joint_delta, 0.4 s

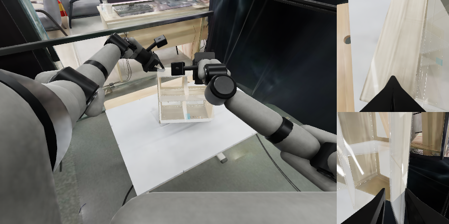R joints -23 27 -43 -124 -77 50 -68, 609 -55 310, 78 4 -62, 62 3 78, 24. L joints -51 13 -21 -49 -2 13 -70, 698 84 263, 22 -69 -69, -96 -27 -3, 0. Torso joints 615. Base. Camera 63 60 656, 69 0 -72, 0 -100 0

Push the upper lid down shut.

R601512488490465491696501 L503500496504499508499500 B500500499
